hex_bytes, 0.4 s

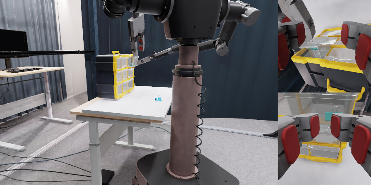R -10 112 1560, -92 35 15, 17 2 99, 26. L -3 25 1428, 7 88 47, -53 43 -73, 72. Camera 355, 0 23 97, 100 0 0

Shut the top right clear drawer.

86E822920800800800C1F8F18AD8247CA8678C1531
